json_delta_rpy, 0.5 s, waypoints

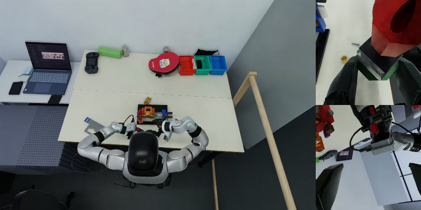R 195 -9 236, 19 82 -54, -86 41 32, 79. L 194 45 97, -7 -91 -41, -100 4 7, 40. Camera -155 -40 1126, 48 0 -88, 3 -100 2

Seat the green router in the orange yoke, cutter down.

{"right": {"position": {"x": 47.3, "y": -31.3, "z": 28.0}, "rotation": {"roll": 35.5, "pitch": 1.2, "yaw": -2.8}, "grip": 0.98}, "left": {"position": {"x": 34.0, "y": -18.1, "z": 99.2}, "rotation": {"roll": -32.9, "pitch": 11.8, "yaw": 11.7}, "grip": 0.00}}
